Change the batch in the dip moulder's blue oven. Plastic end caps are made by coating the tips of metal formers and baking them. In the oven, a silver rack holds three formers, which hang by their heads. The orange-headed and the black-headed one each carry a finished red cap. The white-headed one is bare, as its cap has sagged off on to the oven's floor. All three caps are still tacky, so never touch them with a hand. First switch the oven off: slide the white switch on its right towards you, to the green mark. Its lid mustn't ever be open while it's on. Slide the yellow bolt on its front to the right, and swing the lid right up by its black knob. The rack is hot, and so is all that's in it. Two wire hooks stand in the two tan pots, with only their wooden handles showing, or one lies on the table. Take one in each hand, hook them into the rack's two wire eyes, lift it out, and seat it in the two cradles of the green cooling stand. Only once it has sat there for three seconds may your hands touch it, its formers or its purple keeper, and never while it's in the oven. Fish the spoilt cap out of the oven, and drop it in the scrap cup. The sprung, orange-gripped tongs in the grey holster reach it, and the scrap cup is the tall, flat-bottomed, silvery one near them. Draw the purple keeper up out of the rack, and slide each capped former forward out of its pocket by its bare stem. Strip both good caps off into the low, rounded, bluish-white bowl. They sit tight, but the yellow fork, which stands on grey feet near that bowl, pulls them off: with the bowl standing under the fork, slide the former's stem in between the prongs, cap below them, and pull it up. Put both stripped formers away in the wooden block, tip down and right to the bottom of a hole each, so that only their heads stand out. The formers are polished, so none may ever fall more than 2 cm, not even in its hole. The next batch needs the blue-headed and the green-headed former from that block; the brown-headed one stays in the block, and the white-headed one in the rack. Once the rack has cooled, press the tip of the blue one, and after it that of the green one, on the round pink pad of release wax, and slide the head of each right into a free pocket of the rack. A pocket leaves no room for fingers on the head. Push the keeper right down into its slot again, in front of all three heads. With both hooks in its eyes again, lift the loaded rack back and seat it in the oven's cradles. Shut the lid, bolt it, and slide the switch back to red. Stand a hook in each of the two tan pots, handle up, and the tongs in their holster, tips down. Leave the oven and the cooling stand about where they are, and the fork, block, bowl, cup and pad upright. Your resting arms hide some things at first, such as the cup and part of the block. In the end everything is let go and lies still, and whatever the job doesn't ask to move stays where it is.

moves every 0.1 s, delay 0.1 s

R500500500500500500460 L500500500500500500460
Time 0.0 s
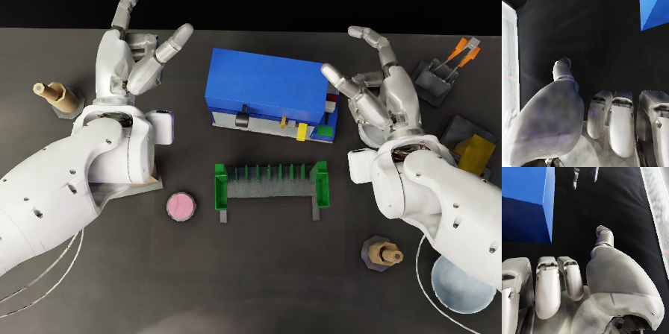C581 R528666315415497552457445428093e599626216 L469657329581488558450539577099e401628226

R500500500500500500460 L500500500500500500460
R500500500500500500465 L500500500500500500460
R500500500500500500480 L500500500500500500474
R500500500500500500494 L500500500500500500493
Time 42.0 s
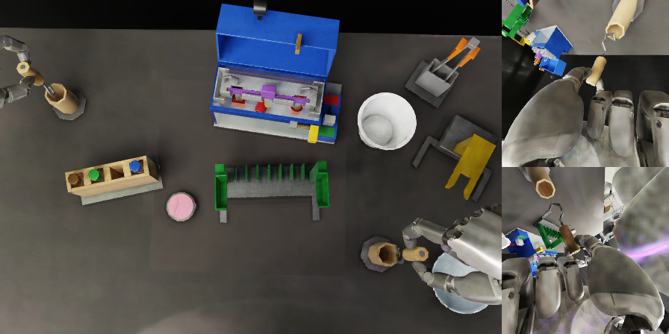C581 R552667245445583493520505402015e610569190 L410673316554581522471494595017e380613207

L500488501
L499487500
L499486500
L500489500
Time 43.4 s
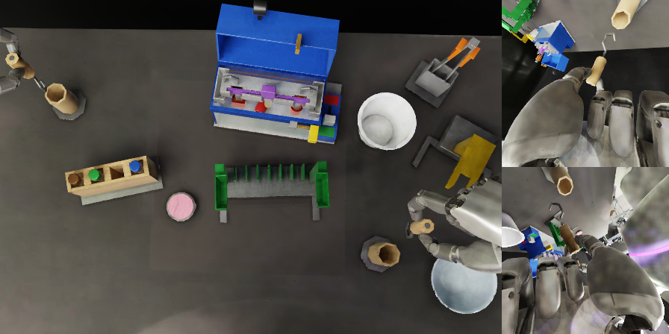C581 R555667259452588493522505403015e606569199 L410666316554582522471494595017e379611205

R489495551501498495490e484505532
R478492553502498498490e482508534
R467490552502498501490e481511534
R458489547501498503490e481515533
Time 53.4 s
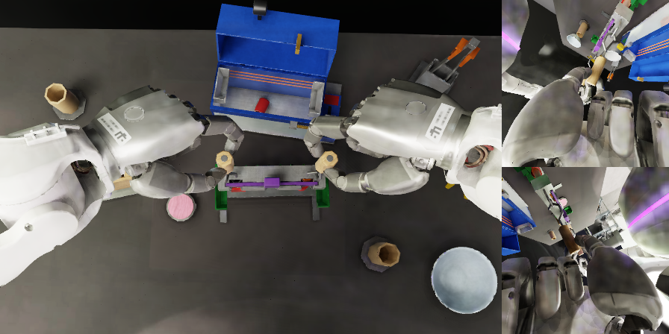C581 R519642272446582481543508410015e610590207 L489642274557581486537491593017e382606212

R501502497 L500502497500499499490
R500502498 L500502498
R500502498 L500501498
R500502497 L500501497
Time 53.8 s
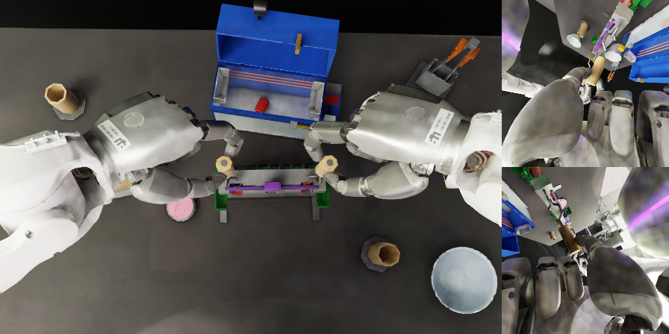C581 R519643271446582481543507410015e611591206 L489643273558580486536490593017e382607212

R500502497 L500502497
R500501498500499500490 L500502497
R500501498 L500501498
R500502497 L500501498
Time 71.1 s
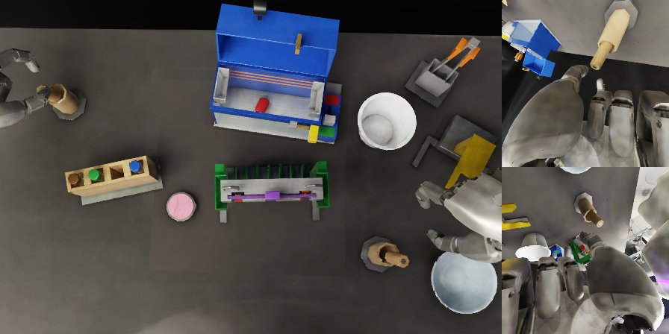C581 R563677261486599497518499402031e619593182 L410684316549580535455488589031e380616206

R487493516502497487500e487476533
R490496509501497493500e491487520
R496499503e497496507
hold
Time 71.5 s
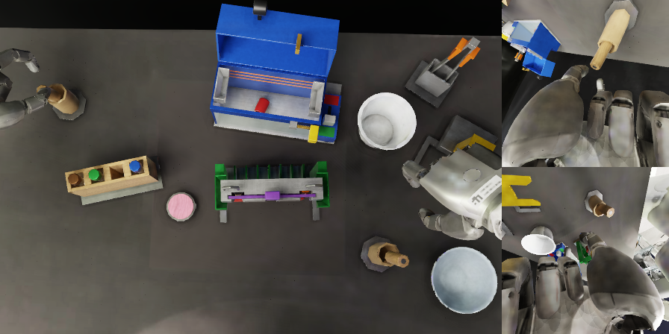C581 R559675265498600499522499402031e616585193 L410684316549580535455488589031e380616206

hold
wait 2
R505502504501500497500e499498503
R518508515505499491500e494494511
R533515529509496484500e488489522
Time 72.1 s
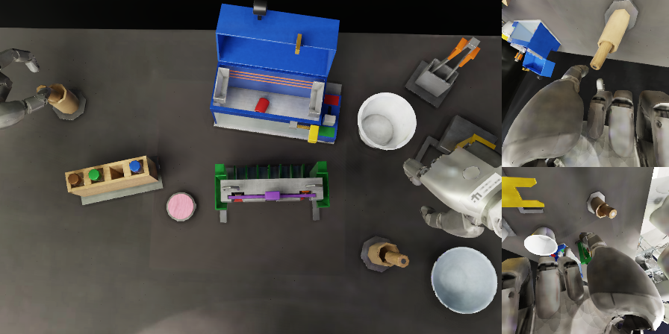C581 R563677269505600502522501402031e613584197 L410684316549580535455488589031e380616206

R542516540512493478500e481486532
R544512549515489474500e474485539
R538505555517484473500e467487542
R525498558517479474500e463491543
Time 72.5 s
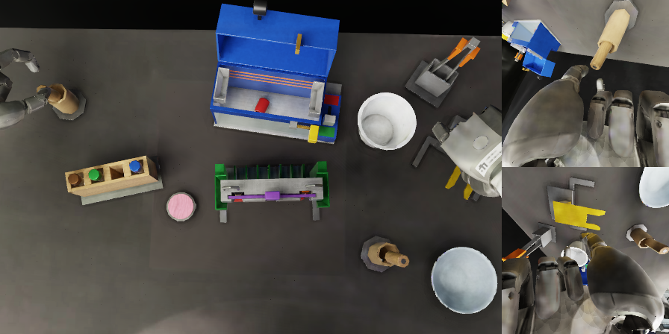C581 R582681290538588528540512409031e603579211 L410684316549580535455488589031e380616206

R510494557516475476500e460496540
R494493551513474479500e461500535
R483493542510476483500e464503528
R481495531507481488500e472504520
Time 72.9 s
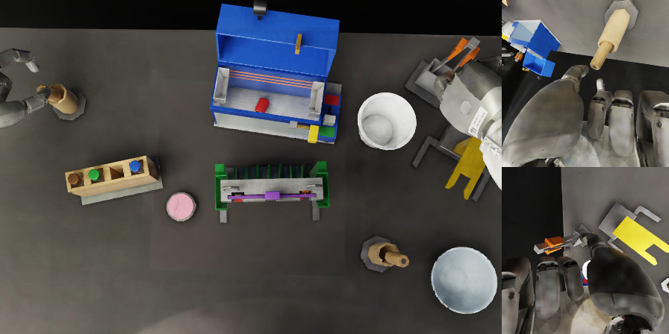C581 R581678313546564561574511433031e588578225 L410684316549580535455488589031e380616206

R486498517503488494500e483503511
R494500505501495498500e494501504
hold
hold
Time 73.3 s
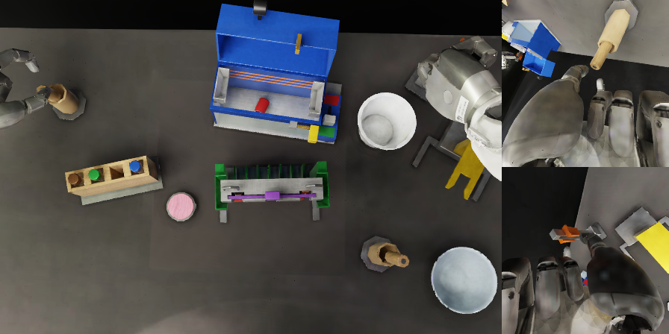C581 R577678317543560568581509442031e582579229 L410684316549580535455488589031e380616206

hold
hold
R502504504500500500514
R503507509500501500514
R502506507500501500507
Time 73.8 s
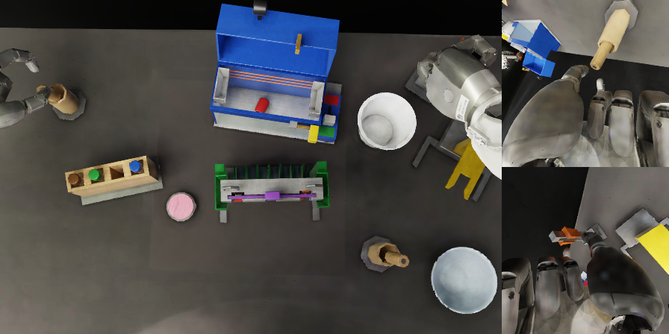C581 R578679319543559568581508441043e582581230 L410684316549580535455488589031e380616206

R502505505
R503506507
R503506506
R502504504
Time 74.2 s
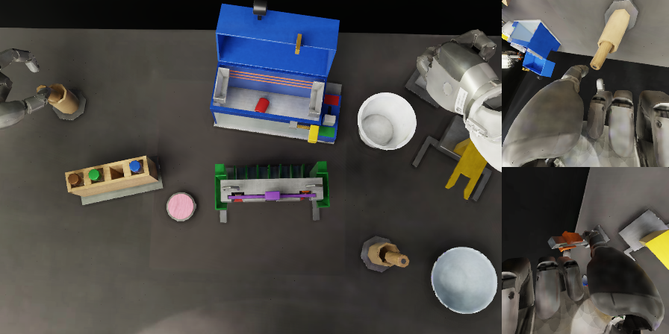C581 R580682322543559568580508441044e581584232 L410684316549580535455488589031e380616206

R502503503e494503504
R502502503e493502504
R500501502
R500501501
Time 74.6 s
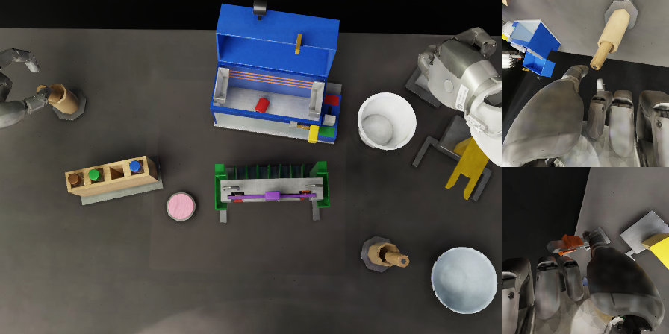C581 R580682323543559568581508441044e580585233 L410684316549580535455488589031e380616206

R500501501500500500474
R500500501500500500474
R500500500500500501492
hold
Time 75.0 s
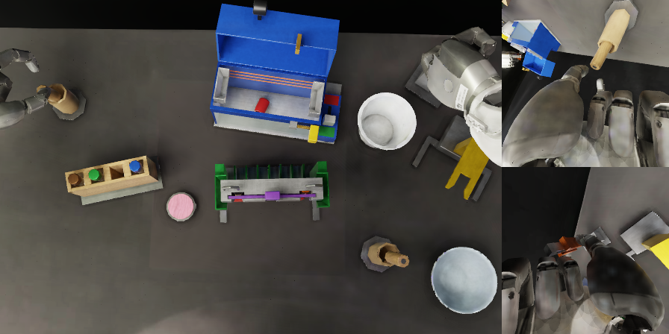C581 R580683323543560568581508441019e579585233 L410684316549580535455488589031e380616206

hold
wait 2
R500493500
R500488500
R500486500
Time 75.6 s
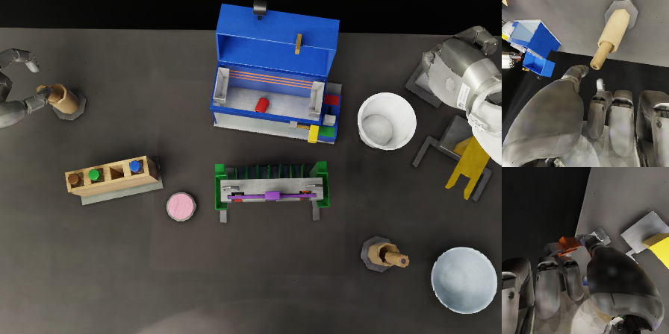C581 R580680323543560568580509441019e580584232 L410684316549580535455488589031e380616206

R500486500
R501492500
R501492500
R500488500
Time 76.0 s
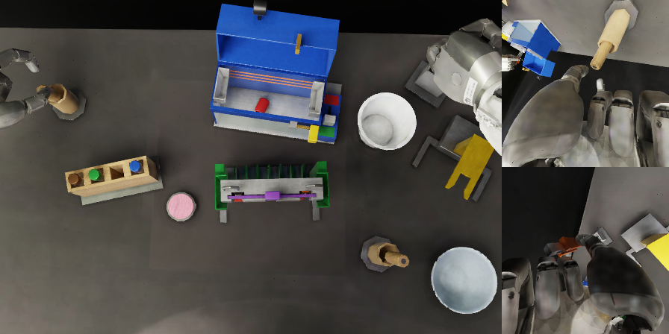C581 R580675323543560568580509441019e580580231 L410684316549580535455488589031e380616206

R500486500
R500487499
R500486500e496489497
R500492500e495493499
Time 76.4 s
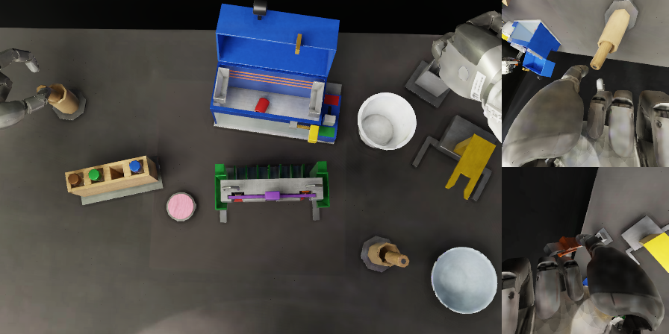C581 R581669323543560568580509441019e580576229 L410684316549580535455488589031e380616206

R499492500500500499481
R500488500500500500481
R501491500500500500486
R501492499500500500486
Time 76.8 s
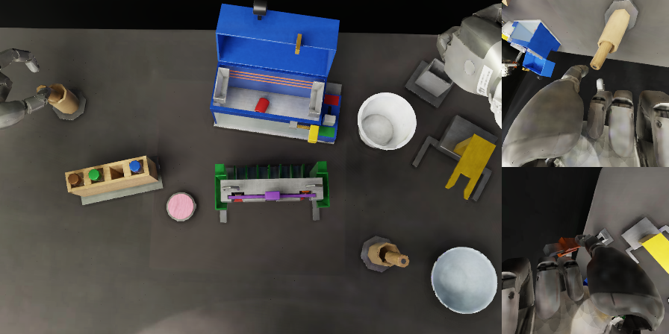C581 R580666323543559568580509441016e579573228 L410684316549580535455488589031e380616206

R500489500500500500486
R500493500
hold
hold
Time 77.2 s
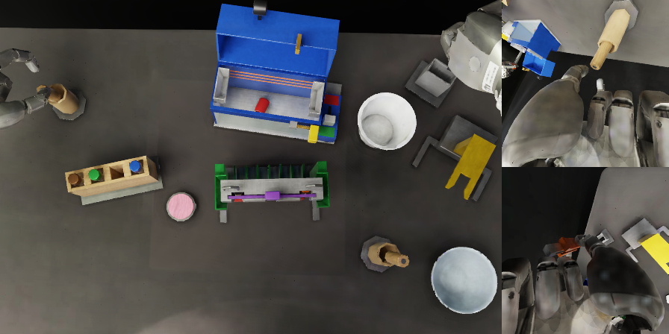C581 R580663323543559568580509441016e579570227 L410684316549580535455488589031e380616206

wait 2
R488494499e499495498
R458477495500498503490e498483491
R425457487499496506490e497470482
R406444474499493504490e496463474
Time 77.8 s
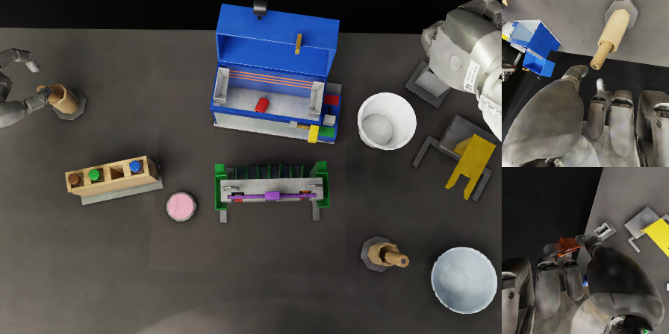C581 R562653320538562568582512443016e579564222 L410684316549580535455488589031e380616206

R407442460499491501490e495464471
R425451457499491499490e496470472
R455470469499494498490e497482482
R485489488e499494493
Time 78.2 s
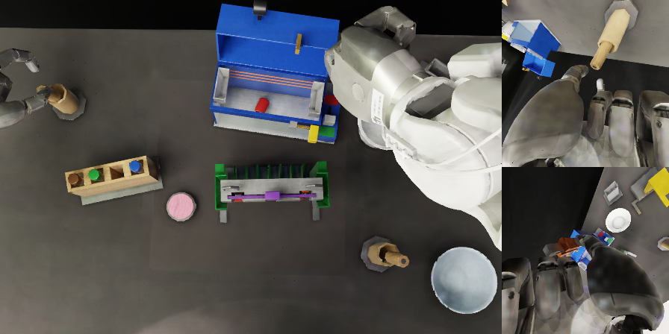C581 R530633303530563571588511454016e577552213 L410684316549580535455488589031e380616206

R498498498
hold
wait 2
R496504504500499500490e497503505
R484514514500497499490e489511519
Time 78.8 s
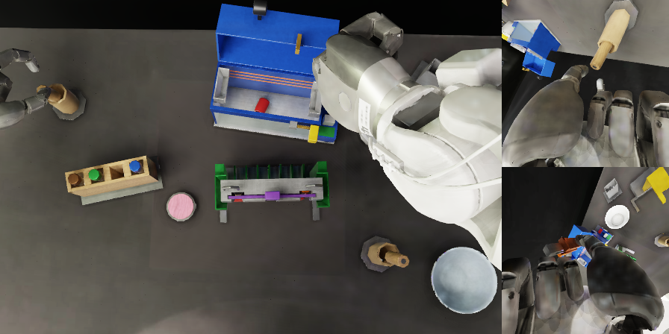C581 R529633304530563571588510454016e575553215 L410684316549580535455488589031e380616206

R468527523499496499490e480523534
R455537524498495500490e474532540
R450541519498494501490e472537538
R454538512498495502490e476535530
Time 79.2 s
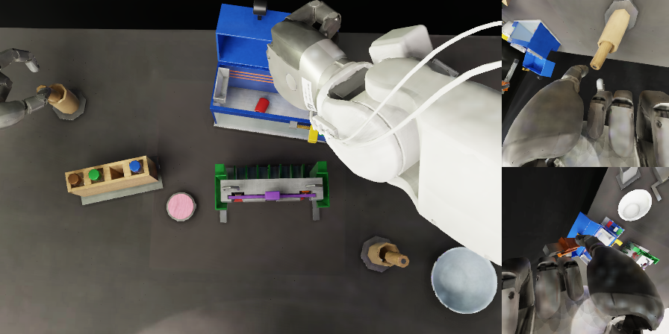C581 R511647313524565572591510461016e568563227 L410684316549580535455488589031e380616206

R470525506498498502490e484524518
R489510502e494509506
R498502500
hold
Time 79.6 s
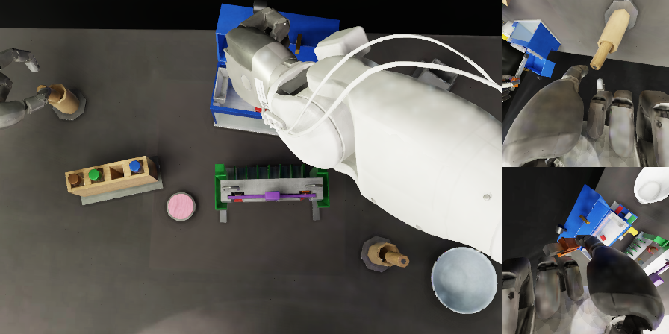C581 R504654315522566572592511462016e562570233 L410684316549580535455488589031e380616206

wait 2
R500500500500500500514
R500500500500500500511
R500500500500500500508
hold
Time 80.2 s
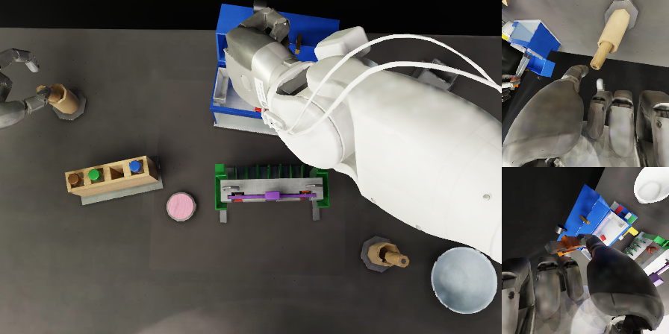C581 R504654315522566572592511462023e562570233 L410684316549580535455488589031e380616206

hold
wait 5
R500499500501500498495
R500497500502500496495
R499496500502499496505
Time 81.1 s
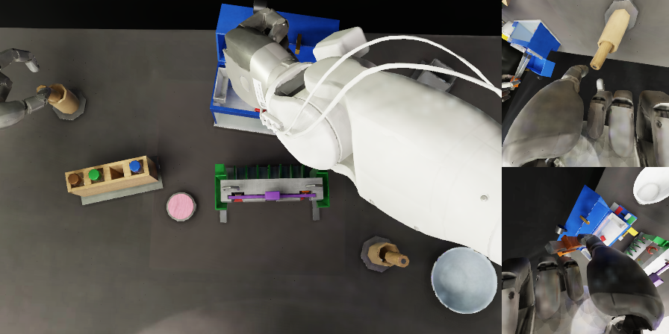C581 R504653315524565572592509462021e561570233 L410684316549580535455488589031e380616206

R499497500502500496507
hold
hold
hold
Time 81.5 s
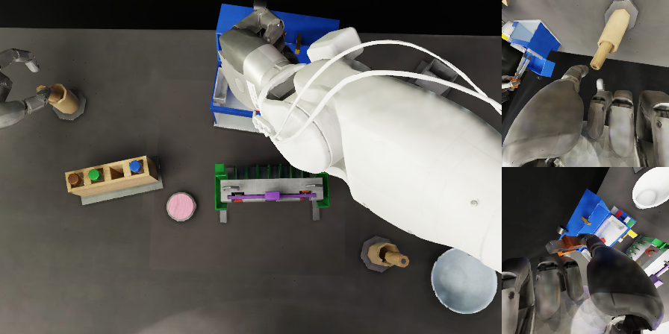C581 R503653315525563573592507462025e560569233 L410684316549580535455488589031e380616206

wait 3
R500506499
R500512499
R500514499
R500512500
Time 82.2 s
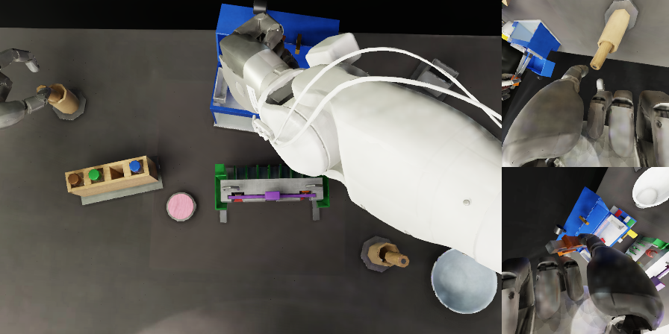C581 R503656314526563573592506462025e560571234 L410684316549580535455488589031e380616206

R500512500501500500500
R499513499e504512505
R499514499e504513505
R500514500
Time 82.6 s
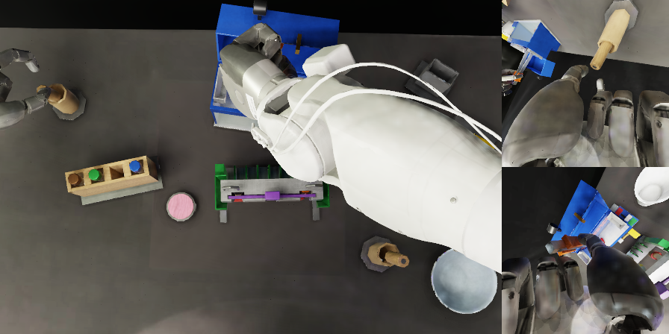C581 R503662314526562574592507462025e560575235 L410684316549580535455488589031e380616206

R500508500
R500509499
R500512499
R500514499
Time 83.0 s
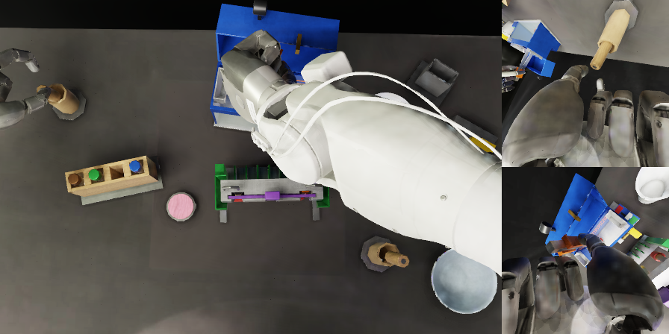C581 R503667314526562574592507462025e559578237 L410684316549580535455488589031e380616206

R500514500
R499509500
R499509499
R499512499
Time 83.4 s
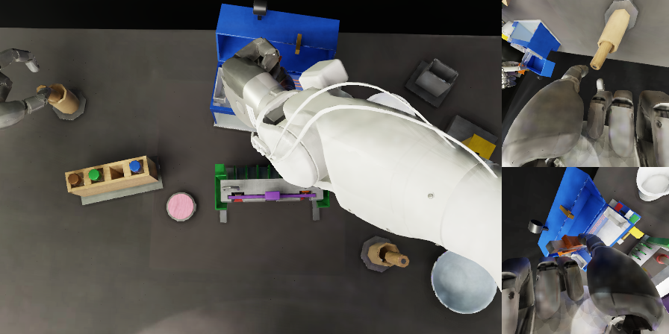C581 R503671314526562574592507462025e558581238 L410684316549580535455488589031e380616206

R500514499
R500508500
R499507500
R499509500
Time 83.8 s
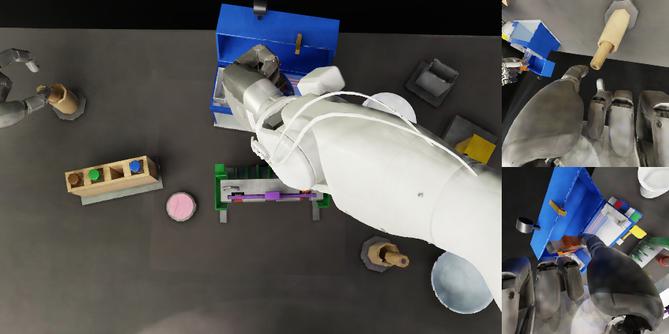C581 R503676314526562574592507462025e557584239 L410684316549580535455488589031e380616206

R499510499
R499510499
R500509499
R500507500
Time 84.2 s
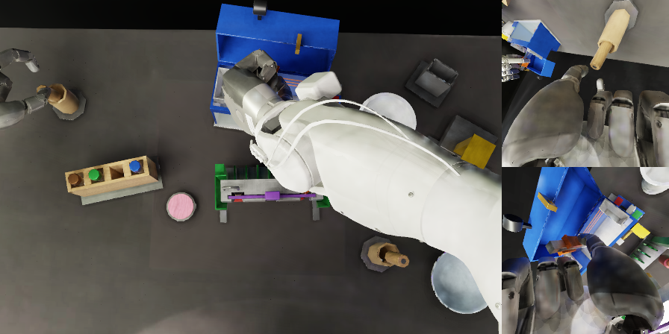C581 R503680313526562574592507462025e557586239 L410684316549580535455488589031e380616206

R499505500
R499504499
R500503500
R500502500
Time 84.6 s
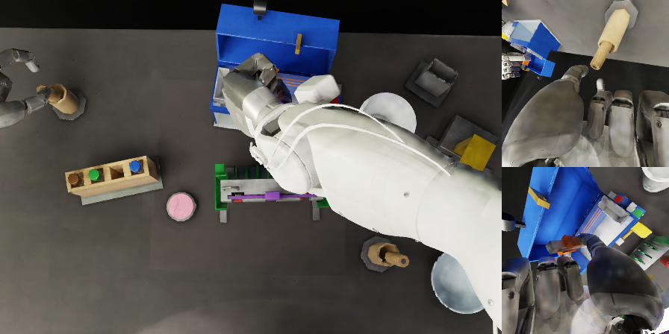C581 R503681313526562574592507462025e556588240 L410684316549580535455488589031e380616206

R500501500500499500474
R500501500500499499474
R500500500500500500480
R500500500500500500480
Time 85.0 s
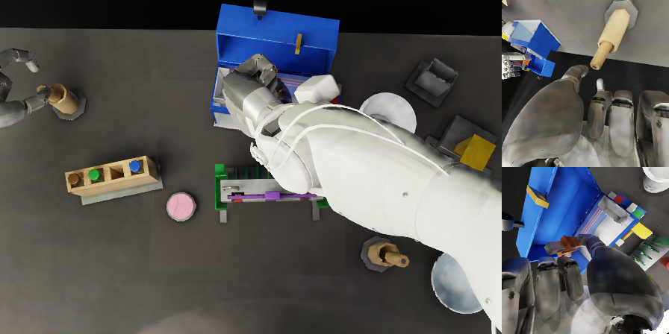C581 R503682313526562574593506463022e556587240 L410684316549580535455488589031e380616206

R500500500500500500480
R500494500
R500488501
R500486501
R501487500
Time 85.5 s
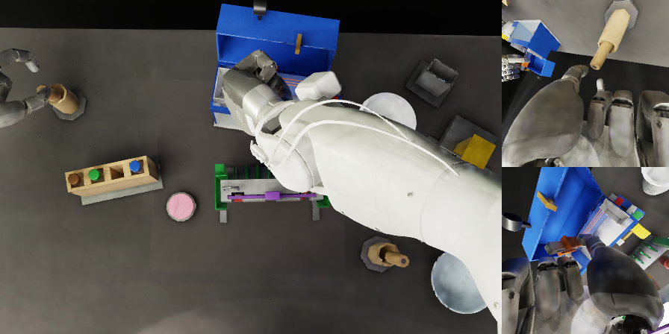C581 R502678313525562574593507463022e557585239 L410684316549580535455488589031e380616206

R501490501
R501489501
R501487500
R501486501
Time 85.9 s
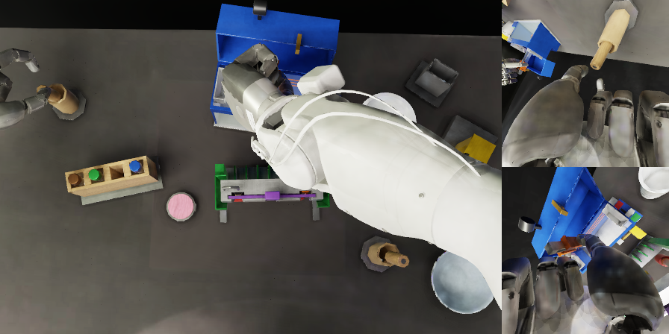C581 R503673314525562574593507463022e558582238 L410684316549580535455488589031e380616206

R500486501
R500486501
R501488500
R501488500
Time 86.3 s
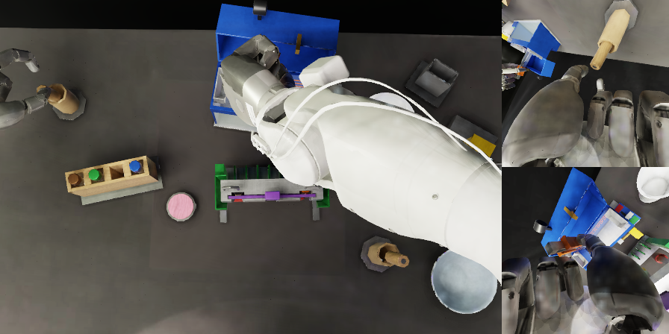C581 R503667314525562574593507463022e559578237 L410684316549580535455488589031e380616206

R501487501
R501486501
R500486501
R500486501e506496497
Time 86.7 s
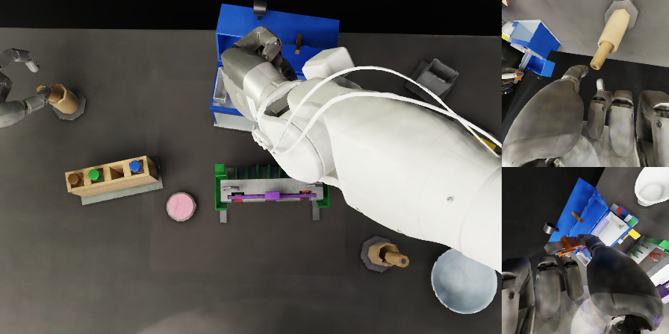C581 R503661314525562574593506463022e561575235 L410684316549580535455488589031e380616206

R501488500e507497497
R501488501
R501486501
R501486501
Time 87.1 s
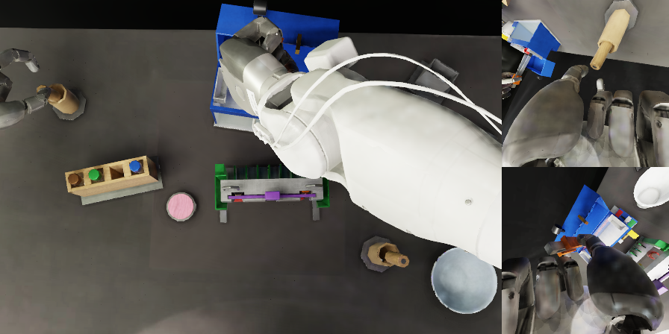C581 R503655315526562574593506463022e562573234 L410684316549580535455488589031e380616206

R500488500
R500494500
hold
hold
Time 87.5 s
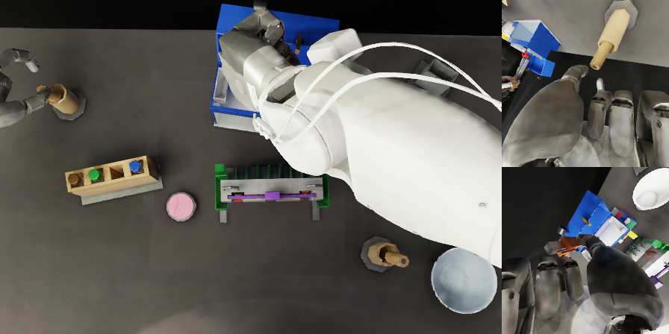C581 R503652315526562574593506463022e563570233 L410684316549580535455488589031e380616206

hold
R505499498500502500490e501497498
R520495494501508500490e506488492
R538489488502514500490e511479485
R553486481502519500490e515473478
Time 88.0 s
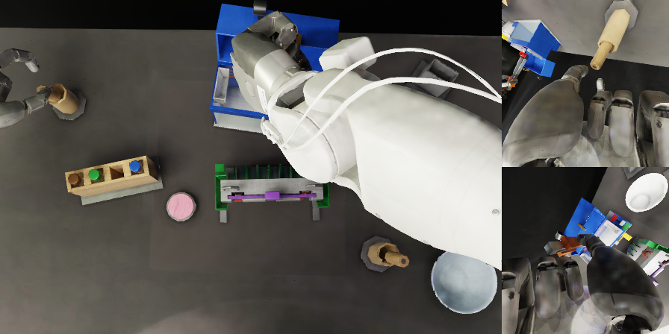C581 R512650312534561571588507452022e566566229 L410684316549580535455488589031e380616206

R563486475502522499490e517471474
R566487469502523498490e517473471
R560488467502521498490e515477472
R547491470502517498490e512483477
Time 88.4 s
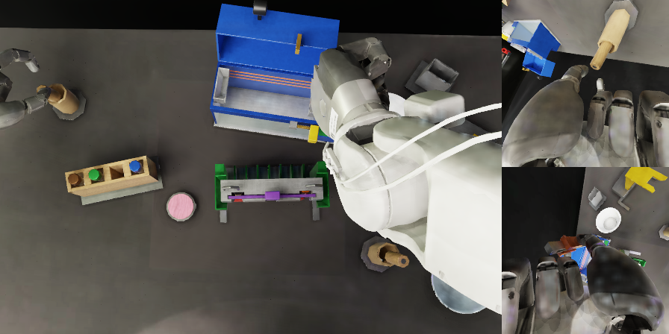C581 R540645298557559557567507426022e572555219 L410684316549580535455488589031e380616206

R529494481501511499490e507490485
R511497493500504500490e503496494
R502499499
hold
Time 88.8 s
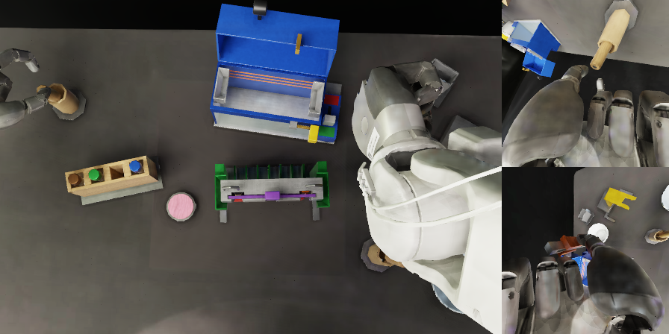C581 R547644294563558552560507420022e575553215 L410684316549580535455488589031e380616206

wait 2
R504510505e500506507
R515533515e501521521
R523551519e502532529
R519543513e501527523
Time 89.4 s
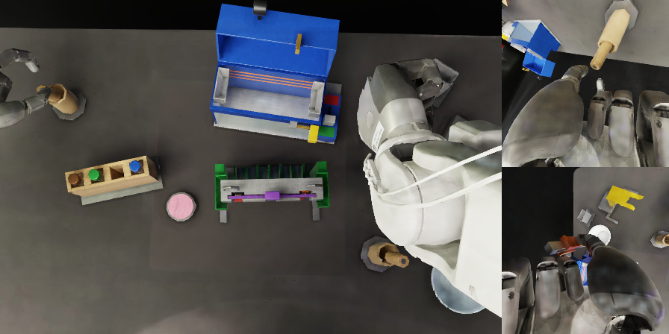C581 R553656299563558552559507420022e575557220 L410684316549580535455488589031e380616206

R507519504e500512509
R500503501
hold
hold
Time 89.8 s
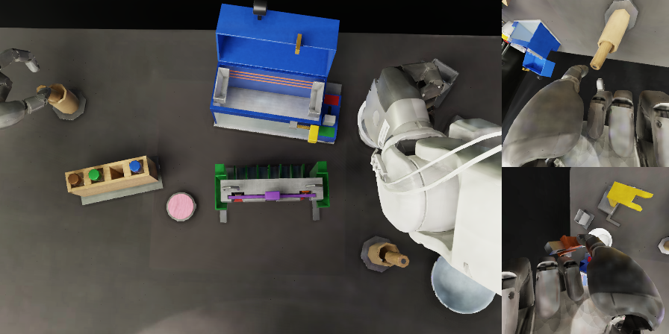C581 R555661300563558552559507420022e575563224 L410684316549580535455488589031e380616206

hold
R500506500
R500512500
R500512500
R500512500
R500513500501500501490e510514504
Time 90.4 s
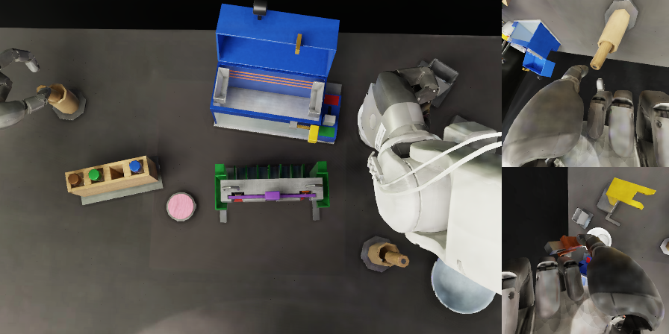C581 R555666300563558552559507420022e575566226 L410684316549580535455488589031e380616206

R500513499e513516504
R501513499
R500513500500500501490
R500510500
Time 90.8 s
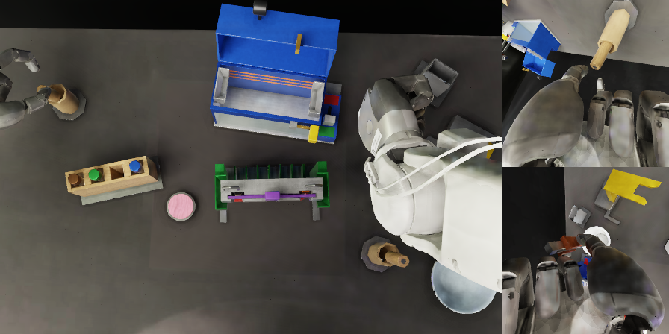C581 R555672300562558552559508420022e578571228 L410684316549580535455488589031e380616206

R500504500
Re507504499
R500500501500500500514e507504499
R501500500500501500506
